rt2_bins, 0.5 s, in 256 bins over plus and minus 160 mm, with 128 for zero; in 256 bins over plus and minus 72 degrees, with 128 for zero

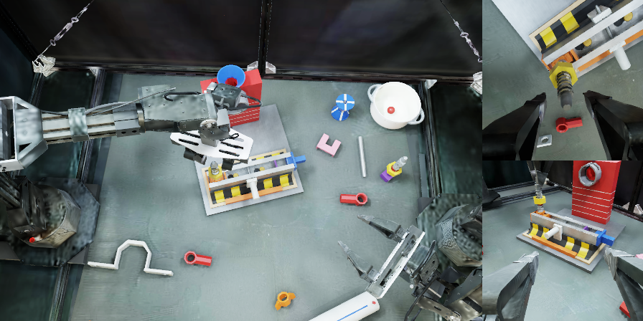R -22 -186 162, 60 80 -6, 80 -60 3, 60. L 108 96 159, 1 -1 -100, -24 -97 1, 34. Camera -180 24 943, 36 2 -93, 5 -100 0

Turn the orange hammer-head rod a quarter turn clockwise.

0 128 128 128 128 128 128 0 128 128 122 128 128 128 104
